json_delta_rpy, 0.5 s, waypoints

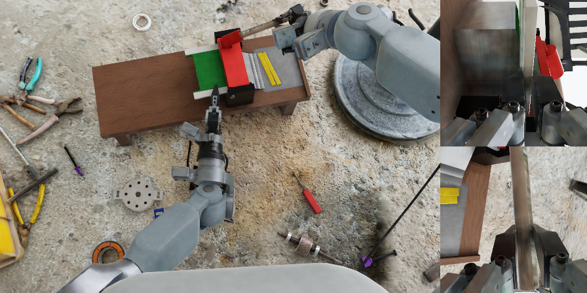R 689 -159 282, 57 38 -73, 66 32 68, 15. L 564 -7 196, 99 -11 0, 0 1 100, 6. Camera 104 7 1197, 29 -2 -96, -5 -100 0

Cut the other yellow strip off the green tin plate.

{"right": {"position": {"x": -2.5, "y": 1.9, "z": 3.0}, "rotation": {"roll": -3.2, "pitch": -0.2, "yaw": -0.3}, "grip": 0.00}, "left": {"position": {"x": -0.9, "y": -3.1, "z": 0.1}, "rotation": {"roll": -0.3, "pitch": 0.0, "yaw": -0.4}, "grip": 0.00}}
